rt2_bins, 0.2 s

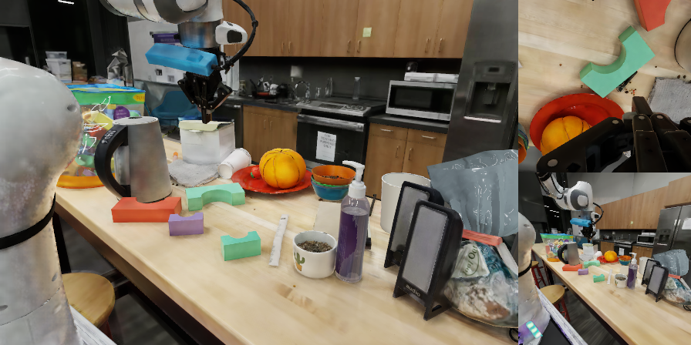R 464 131 247, 22 21 -95, -16 97 18, 0. Camera -91 -404 376, 77 54 -33, 57 -82 -1

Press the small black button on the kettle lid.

0 126 151 132 126 125 126 254
